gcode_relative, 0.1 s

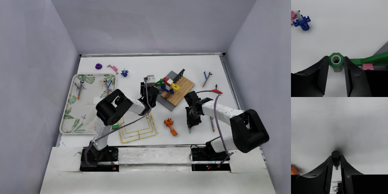R 177 -221 19, 15 0 -99, -6 -100 -1, 14. L 418 51 86, 97 16 -17, 15 -99 -7, 28. Camera -173 54 959, 50 0 -87, -1 -100 0

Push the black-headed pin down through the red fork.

T1 G91 G1 X0.0 Y0.0 Z0.0 A0.0 B0.0 C0.2 S0.0
T2 G91 G1 X0.0 Y0.0 Z0.0 A0.0 B0.0 C0.0 S0.0
